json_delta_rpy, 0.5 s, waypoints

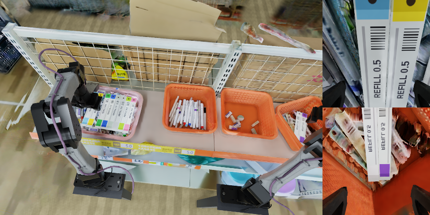R 318 -622 131, 6 -1 -100, -33 -94 -1, 67. L 306 408 100, -1 0 -100, -6 -100 0, 74. Camera -85 47 909, 47 3 -88, 10 -99 2

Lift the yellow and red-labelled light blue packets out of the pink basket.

{"right": {"position": {"x": 1.5, "y": -1.2, "z": 13.8}, "rotation": {"roll": -1.1, "pitch": -0.8, "yaw": 1.0}, "grip": 0.76}, "left": {"position": {"x": -1.2, "y": 0.3, "z": -4.0}, "rotation": {"roll": 0.3, "pitch": -0.4, "yaw": -0.1}, "grip": 0.51}}
